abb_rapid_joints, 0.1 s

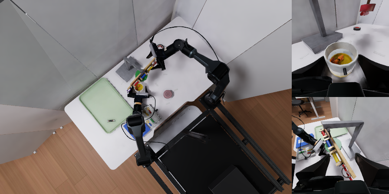R joints 5 107 -89 51 59 -83, 434 -112 248, 27 72 -64, 94 -35 0, 75. L joints -29 139 -50 14 -68 0, 400 21 18, 70 -65 -30, -69 -73 0, 95. Camera 179 144 1284, 10 -9 -99, -65 -76 0
T_ROB_R: MoveAbsJ [5.1,106.5,-89.1,50.7,58.9,-83.2], vmax, fine, tool0;
T_ROB_R: g_MoveTo 74.6;
T_ROB_L: MoveAbsJ [-28.6,139.0,-49.9,13.7,-67.6,0.0], vmax, fine, tool0;
T_ROB_L: g_MoveTo 94.9;

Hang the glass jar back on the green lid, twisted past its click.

T_ROB_R: MoveAbsJ [6.3,107.3,-89.5,48.9,58.4,-82.2], vmax, fine, tool0;
T_ROB_R: g_MoveTo 76.3;
T_ROB_L: g_MoveTo 95.1;
